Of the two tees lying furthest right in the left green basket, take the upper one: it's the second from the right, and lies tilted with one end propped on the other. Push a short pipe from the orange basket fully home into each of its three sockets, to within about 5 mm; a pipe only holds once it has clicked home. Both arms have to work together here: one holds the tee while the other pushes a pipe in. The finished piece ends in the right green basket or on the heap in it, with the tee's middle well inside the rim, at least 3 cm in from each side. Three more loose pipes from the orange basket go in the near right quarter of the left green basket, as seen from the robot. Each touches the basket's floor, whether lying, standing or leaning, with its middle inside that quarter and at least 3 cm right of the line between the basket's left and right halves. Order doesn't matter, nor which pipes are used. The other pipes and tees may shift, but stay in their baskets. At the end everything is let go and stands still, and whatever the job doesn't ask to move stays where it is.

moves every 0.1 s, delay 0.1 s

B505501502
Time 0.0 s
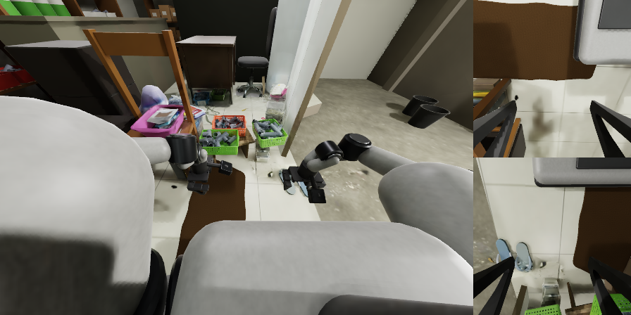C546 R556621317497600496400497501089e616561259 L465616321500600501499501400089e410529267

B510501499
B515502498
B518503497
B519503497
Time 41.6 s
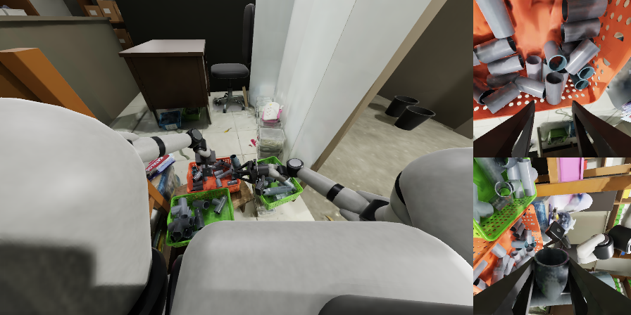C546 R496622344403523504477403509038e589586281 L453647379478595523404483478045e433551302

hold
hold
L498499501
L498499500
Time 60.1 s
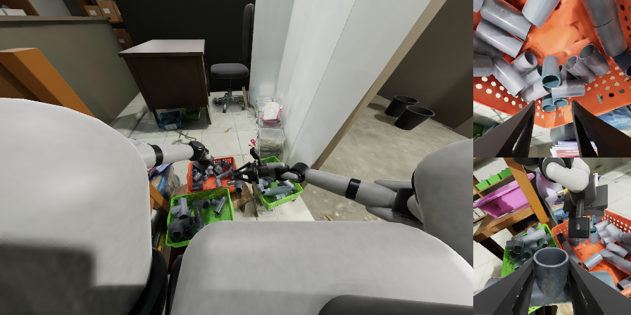C546 R496622344403524504513536592038e598571283 L450651373476596514450500413044e430551299

L503500500
L501500500
hold
L503509500499500498500
L506517500
L503520499
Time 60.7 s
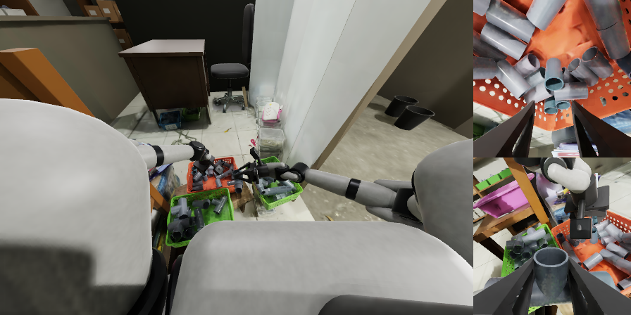C546 R496622344403524504513536592038e598571283 L452653373478597514450501413044e430552299

L500518499
L497514503
L497513503
L498513501
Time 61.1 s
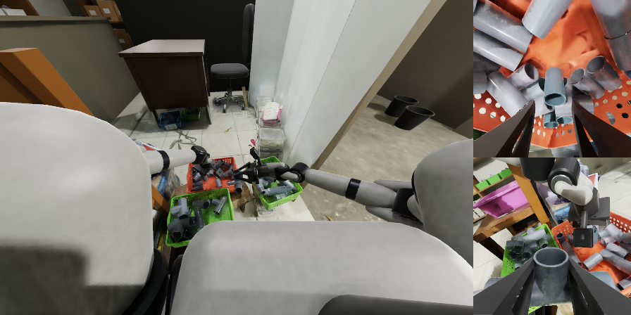C546 R496622344403524504513536592038e598571283 L452660373479597513450501413044e433557300

L499512500
L497511501
L497510502
L498509502
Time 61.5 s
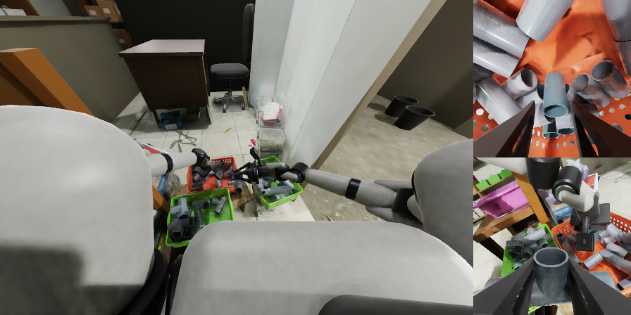C546 R496622344403524504513536592038e598571283 L451664374479597513450501413044e435560301

L500508502
L500506501
L499504501
L499502501500500500460
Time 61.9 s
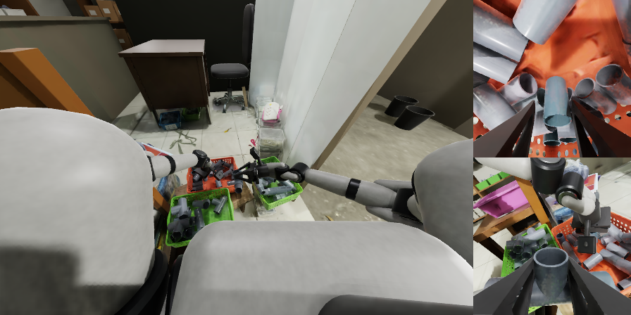C546 R496622344403524504513536592038e598571283 L451667375479597513450501413044e437562301

L499500501500500500460
L500500500500501500471
L499500500500501500472
L499500500500500500472
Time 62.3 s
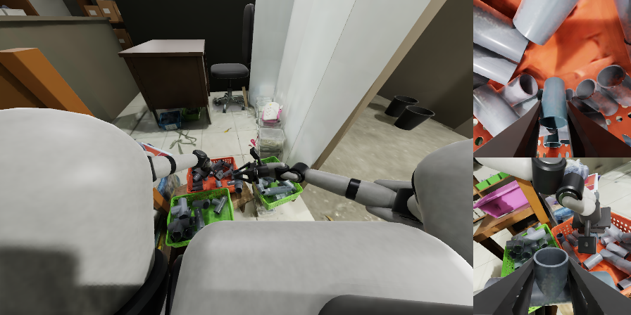C546 R496622344403524504513536592038e598571283 L451667375479597513450501413029e437562301

L498478500
L498457500
L498444501
L497446499501500501490
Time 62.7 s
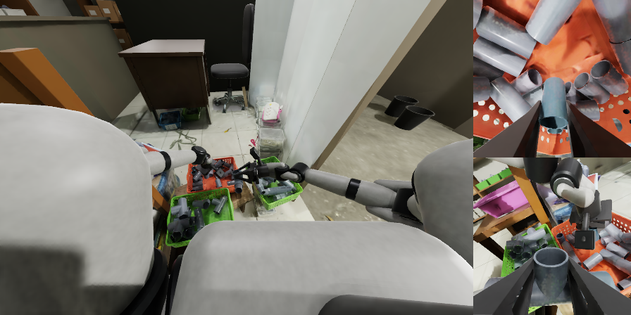C546 R496622344403524504513536592038e598571283 L453657375481597514448502414029e433556300

L510455489499506498490
L519461483498511495490
L525463479498513493490
L528463480499513493490
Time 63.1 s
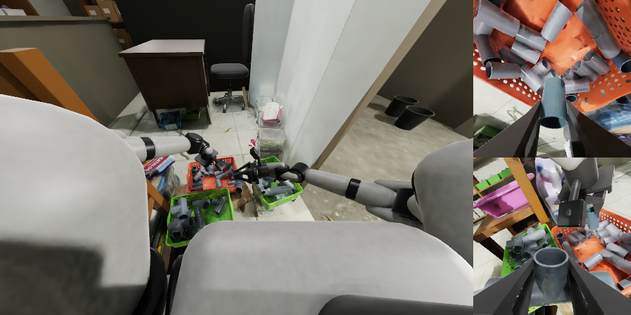C546 R496622344403524504513536592038e598571283 L460639371488598516439506421029e426544296

L529464480499514493490
L531465480499514493490
L531464480499514493490
L531464479499514493490
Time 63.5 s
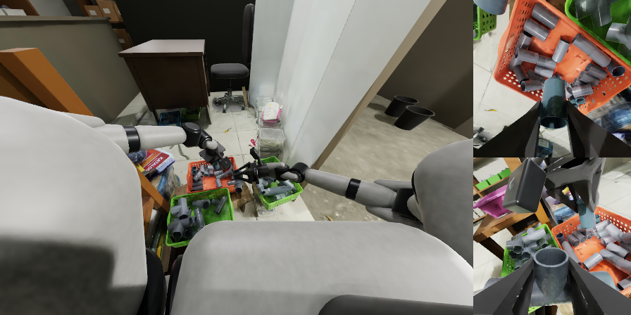C546 R496622344403524504513536592038e598571283 L473625363502599516425512435029e422535292

L531464479499514492490
L532464480499514492490
L531468481499513493490
L530470483499512493490
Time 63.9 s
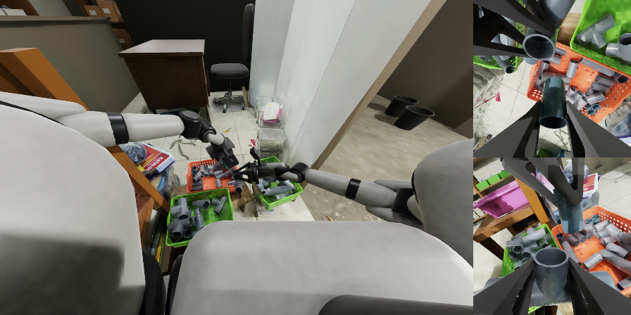C546 R496622344403524504513536592038e598571283 L487612354515598512415519451029e420528289

L518486488499507496490
L507500494
L502505496
L502506496
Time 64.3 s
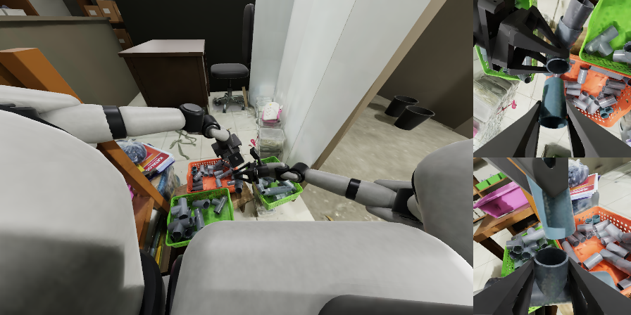C546 R496622344403524504513536592038e598571283 L493606351521597510412523459029e420526289

L502506495
L503507494
L503506495
L503505496
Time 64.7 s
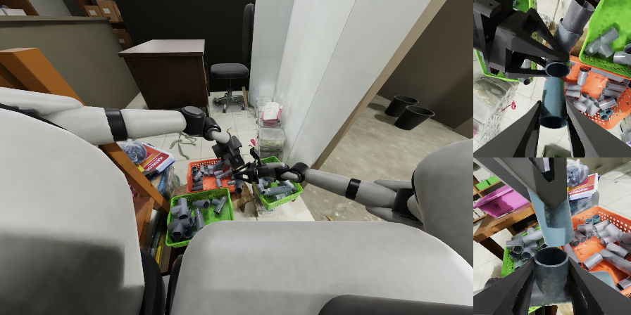C546 R496622344403524504513536592038e598571283 L493608350521597510412524459029e420527289

L502504497
L501502498
L501502498
L501502498
L501502498
L500501498
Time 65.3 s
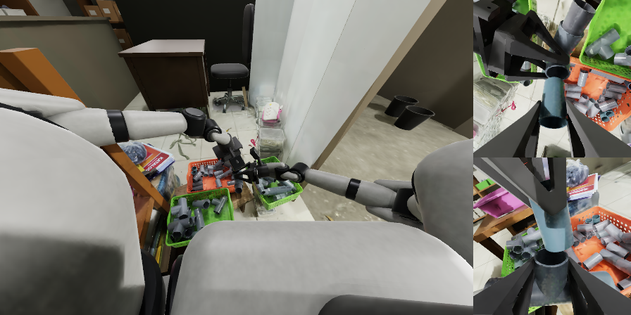C546 R496622344403524504513536592038e598571283 L494609350521597510412523459029e420528289

hold
hold
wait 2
L500504496501499497490
L501507492502498495490
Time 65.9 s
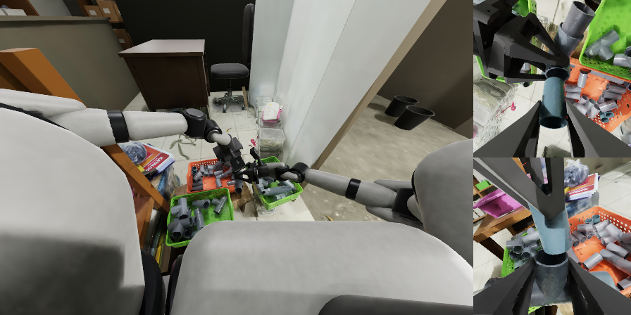C546 R496622344403524504513536592038e598571283 L495609349522597511412525459029e420528289

L499510491501498497490
L498508495
L500504495
L501502493
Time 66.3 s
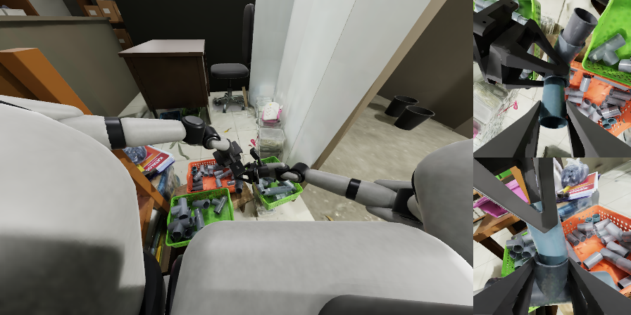C546 R496623344403525504513536592038e598571283 L495612347525596513414528458029e419528287

L501501493497501500490
L501500493495502499490
L501501498489504499490
L501504500483505499490
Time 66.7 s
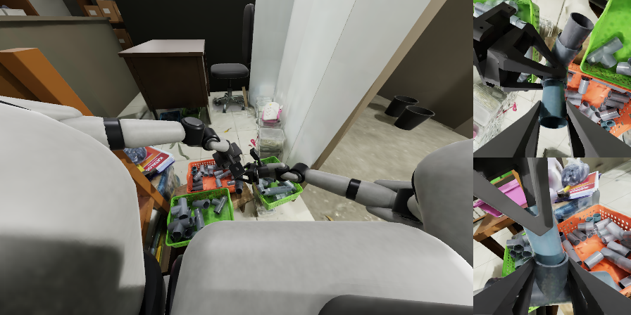C546 R496623343403524503512537592038e598571283 L495612345526596509413527458029e419529288

R501499502 L505508501483505498490
L505510501485505498490
L506512498491503499490
L507513496497501500490
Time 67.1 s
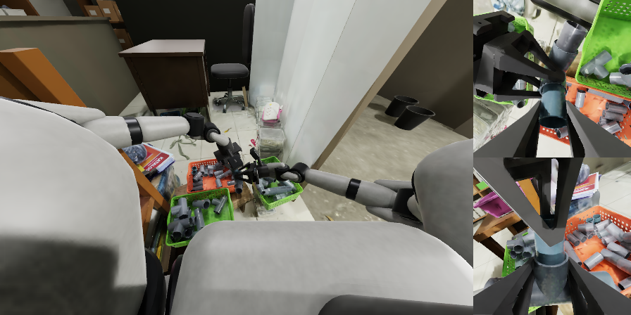C546 R496622344403524504513536592038e599571283 L496615346527595488411520458029e423534294

L506513494
L505513494
L504512493
R498498499 L503511493
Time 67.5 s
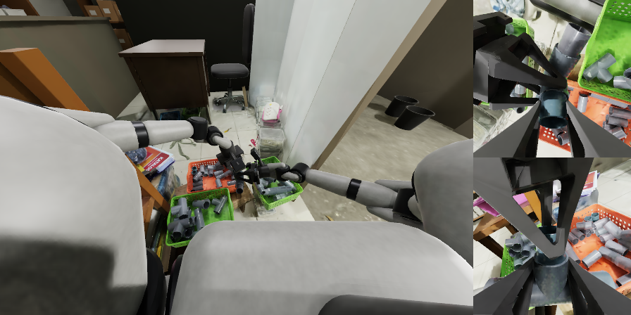C546 R497624344403525504513536592038e599571282 L498619346527595488411520459029e424537295

R498497500 L502509495
R497496500 L502508495
R497496500 L501508494
R497496500 L499503496
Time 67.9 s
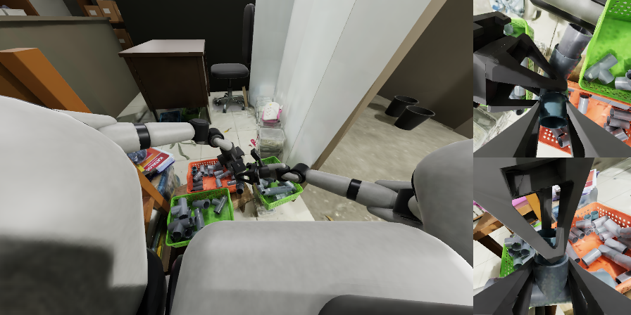C546 R497624344404526505514536592038e599571282 L498620346527595488411520459029e425538295

R497496500 L497498498
R497496500 L498498497
R497496500 L499498498
R498497499 L499500498
R498498499 L499500498
R498498499 L499500498
R498498499 L499500497
R499498499 L499500497
L499501498
L499501498
L499501498
L499501498
L500501498
L500501497
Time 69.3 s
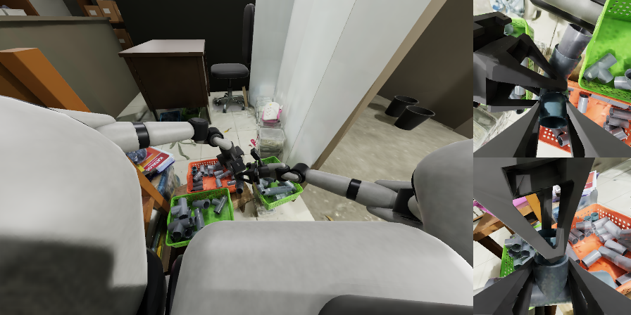C546 R497624344403525505514536592038e599571282 L498619346527595488411520459029e424537295

L500501497499501500516
L500501497499501500516
L500501498498500500514
R502503502 L499502497
R503503503 L498503498
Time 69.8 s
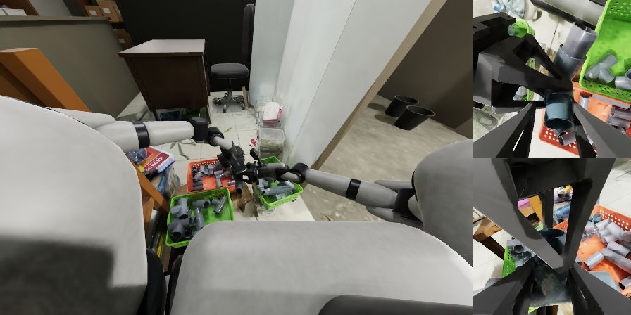C546 R496623343403525504513536592038e599571282 L498619345528595488411521459043e425537295

R503502503 L498503498
R502502503 L498503498
R502502502 L496497499
R502502502 L495492501
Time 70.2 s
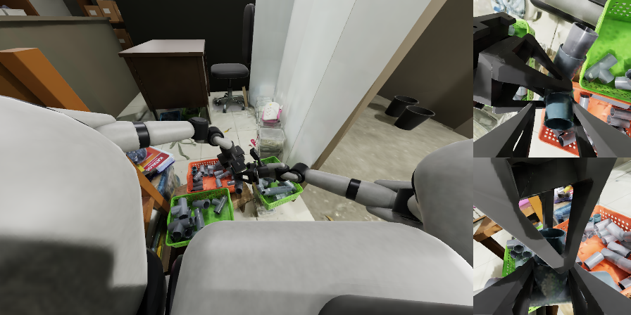C546 R496623343403524503512536592038e598571283 L498619346528595487411520459043e425537295

R503503502 L494487502
R504504502 L494484504500499500500
R503506499 L494482507
R502508496 L494481508
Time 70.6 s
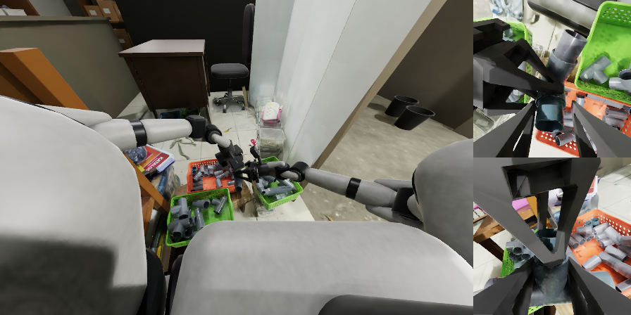C546 R496621345403523504512535593038e598571283 L496617345527595485411518458043e424536295

R502507497 L497484507
R502506498 L497492510501493501500
R502505499 L496498513500487502500
R501503499 L495499514500487502500
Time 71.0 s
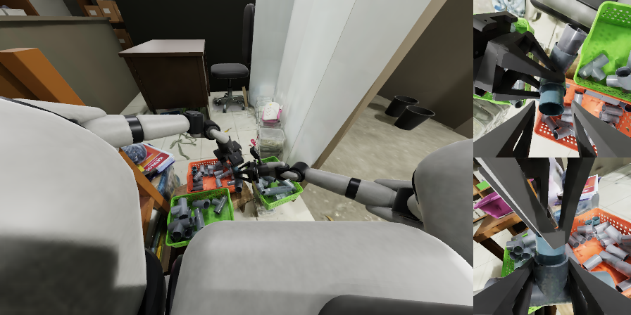C546 R496621344403524504512535593038e598571283 L495614348527595486414518452043e424534294

R506503502502498497490 L496501512500489501500
R512503505505495495490 L497505511500489501500
R515502508507493494490 L497507511499488501500
R512499507507494495490 L499505508499491500500
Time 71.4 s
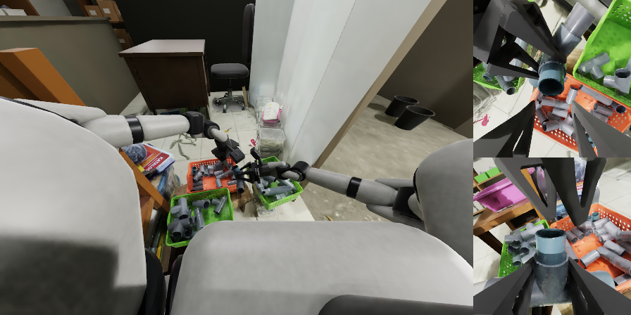C546 R498624345404528501511532594038e599570283 L492616352525596490422514439043e424534294

R511497508507494495490 L501506507500491500500
R512498507507493495490 L502508508500489500500
R514498509508493494490 L501510507500488501500
R510497508507494496490 L502507506500491500500
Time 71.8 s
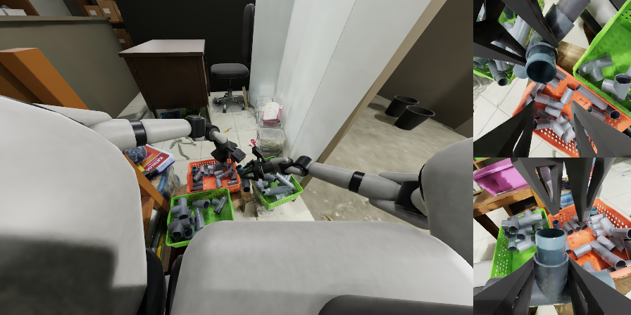C546 R503625347407536496505523597038e599567285 L491620355525597492432511428043e424536295

R510497508507494496490 L502506505500492500500
R512499507507494495490 L502508506500490500500
R513497508508493494490 L501511506500488501500
R510496508507494496490 L501509505500491500500
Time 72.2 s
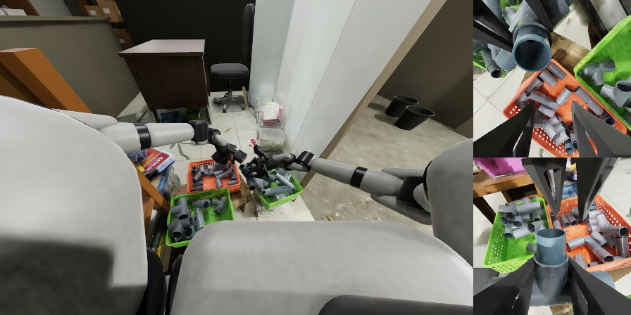C546 R508626349410544493499514599038e599565286 L490624356523597494442509419043e425538296

R511497508507494495490 L502508505500491500500
R512499507507493494490 L500510506500489501500
R513499508507492494490 L500512505500489501500
R510498507506494496490 L501509504500491500500
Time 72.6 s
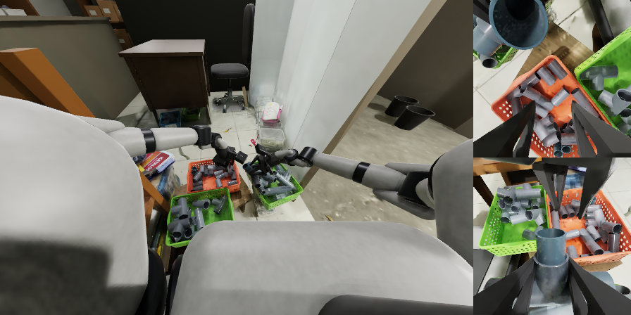C546 R513626352415552490492505600038e599562288 L490630357522597496454506411043e426541297

R509497507506494496490 L501508505500491500500
R510497507507493495490 L500509507500489501500
R512497509508493494490 L501511507500488501500
R509496508507494496490 L502508506501491500500
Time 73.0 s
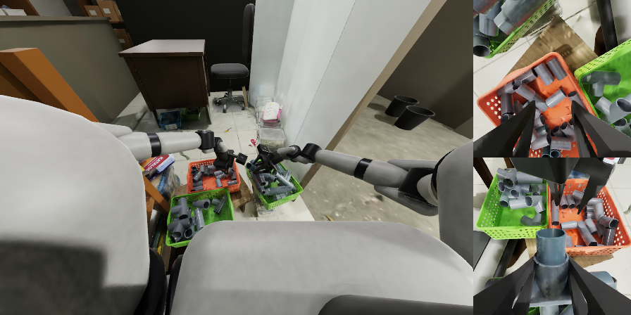C546 R518627354420559489484497599038e599561289 L489635358521598497467504406043e427544298

R509497507506493496490 L501507506501491500500
R511499507507493494490 L500509507500489501500
R511498508508493494490 L500511507500488501500
R509496507506494496490 L502506508501491500500
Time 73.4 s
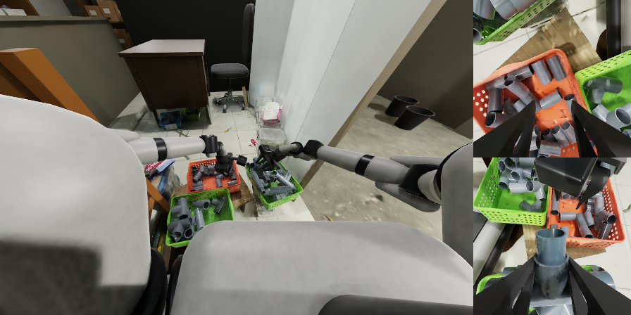C546 R523628357426567488474489596038e599559290 L488641358518598497482501402043e429548299

R510498507505494495490 L501506508501491500500
R510498508507493494490 L500508509501489501500
R511497509508492494490 L500510508500488501500
R509497508506494495490 L502507507500491500500
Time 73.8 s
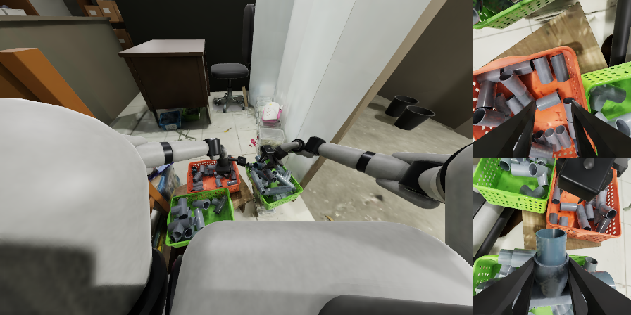C546 R527628359432572488467484593038e598558291 L487646359517599499494500400043e431552300

R510498507506494495490 L501506508501491501500
R511498507507493494490 L500508509501489501500
R512498509507493494490 L500510508501488501500
R509497508506494495490e499501501 L500507507501490501500
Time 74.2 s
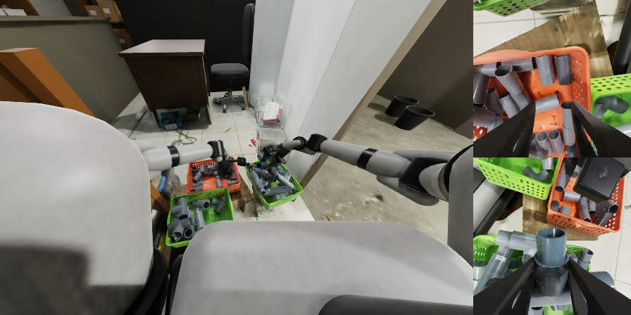C546 R531629362439578490458479588038e598556292 L487650361515599500508498400043e434557301

R507497506505495496490 L502507506500494500500
R506499504504495497490 L503508508501495500500
R507501502504494496490 L502510507501495500500
R508500504504495495490 L502511506501496500500
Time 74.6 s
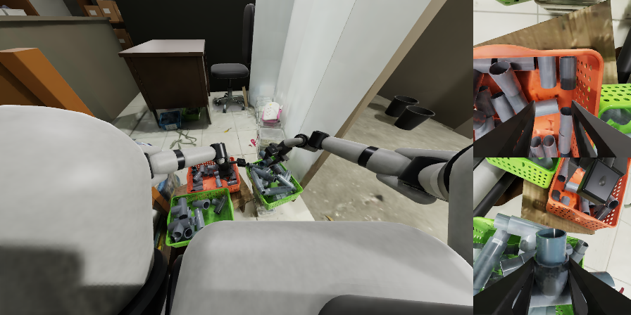C546 R535629364444582492451475584038e598556292 L487655361514599499517497401043e437561302

R508499506505495496490 L501510507502496501500
R506497506504496497490 L501507508503496501500
R507497506504496496490 L501501507502498500500
R508498507505495495490 L499497507
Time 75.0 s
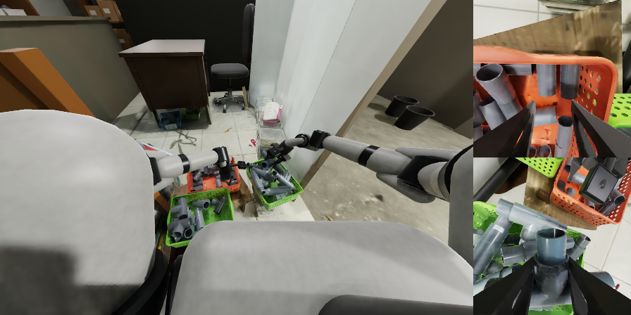C546 R538630365449586493445474579038e598556292 L488661361514599499521496402043e439565302

R508497508506495496490 L498495508
R507497507505495496490 L499495508
R506497507505496497490 L499495508
R505496507504497498490 L500496505
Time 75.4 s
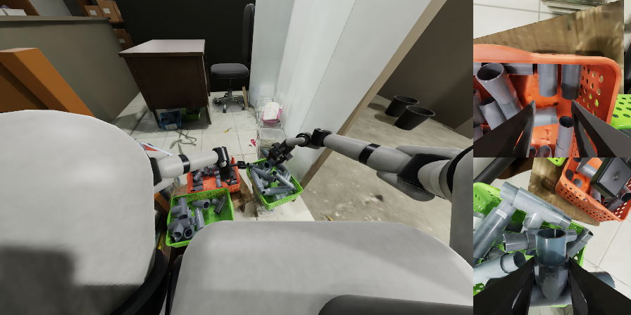C546 R542630367455589495439473574038e597555293 L487661362514599500522496402043e439565302

R503499506503498499490 L500497504
R502501505503499499490 L500497504
R500501504503499499490 L500498502
R500502503
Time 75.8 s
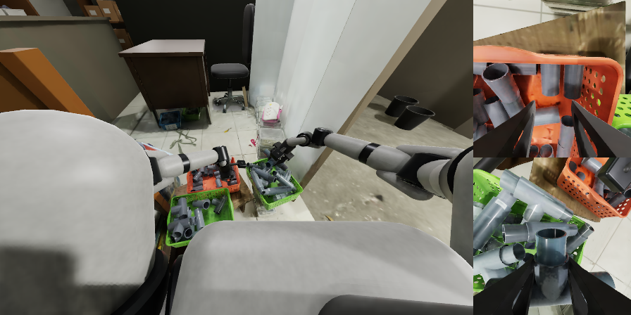C546 R543631368457590498436472572038e597555293 L487660363514599500522497402043e440565302

R500503502501498499490
R499503502
R500503503502499500490
R501502503
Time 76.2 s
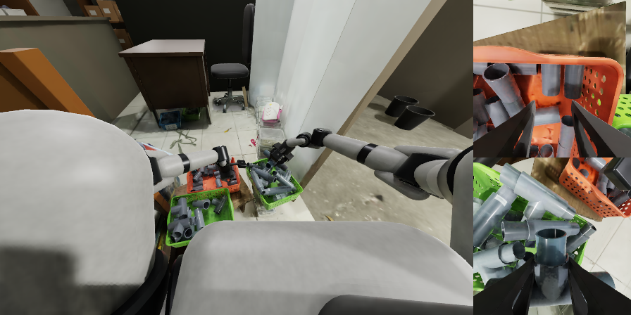C546 R544632368458591498435472570038e596556294 L487660363514599501522497402043e440565302

R501503503502499499490
R501503503
R499502503501498500490
R500502503501498500490
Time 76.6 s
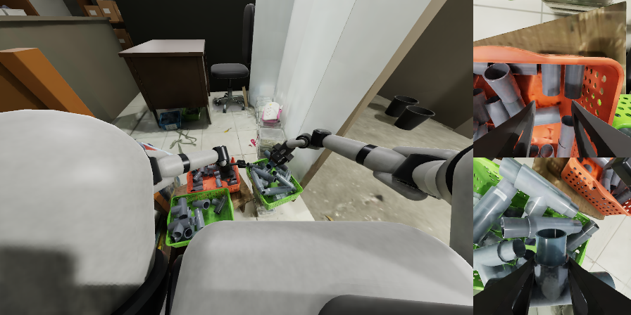C546 R545634369460591499434471569038e596557294 L487660363514599501522498402043e440565302

R500502502
hold
R499499502
R499499502
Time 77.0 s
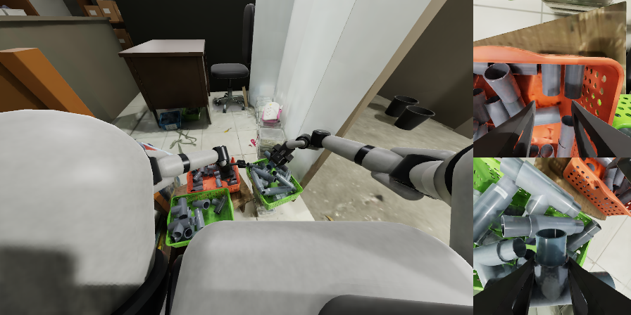C546 R545635369460592499433472568038e596557294 L487660363514599501522498402043e440565302

R499499503
R499499502
hold
hold
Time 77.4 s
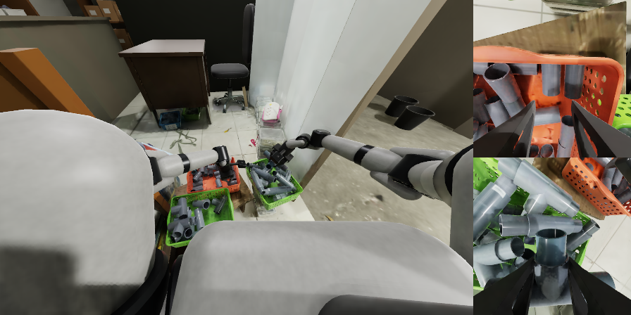C546 R545635370460592499433471568038e595558294 L487660363514599501522498402043e440565302

hold
R500505500
R501512500501500500490
R500516499
R500512499
R499509500
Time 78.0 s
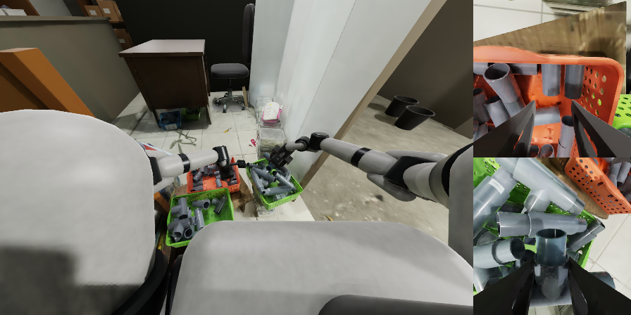C546 R545640370460592500432471568038e594560295 L487660363514599501522498402043e440565302

R499509501
R499508500
R499507499
R499503500
